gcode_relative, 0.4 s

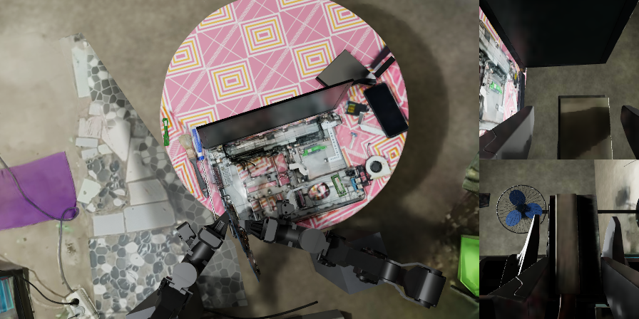R 217 -11 186, 53 85 -1, -1 -1 -100, 27. L 249 17 182, 62 -78 -4, 2 -4 100, 54. Camera 227 -12 1511, 11 -3 -99, -31 -95 0

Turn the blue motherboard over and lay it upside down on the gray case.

T1 G91 G1 X0.0 Y0.0 Z0.0 A0.0 B0.0 C0.0 S0.0
T2 G91 G1 X1.3 Y-6.1 Z3.3 A0.1 B0.1 C-0.2 S54.2
